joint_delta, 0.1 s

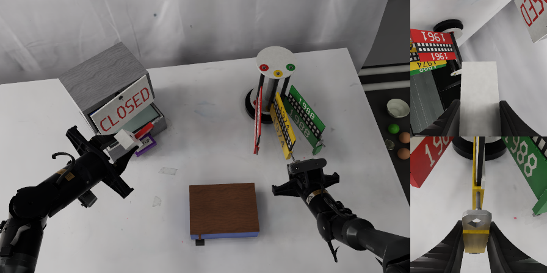R joints 12 90 -20 8 -28 -4, 340 -246 86, 82 9 -57, 10 -100 -1, 20. L joints -2 72 -56 -65 39 -82, 346 146 310, 69 -60 -41, 73 59 35, 34. Camera 3 7 944, 47 -3 -88, -11 -99 -2

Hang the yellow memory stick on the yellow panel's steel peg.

R495528485496503499480 L500500500500500500466
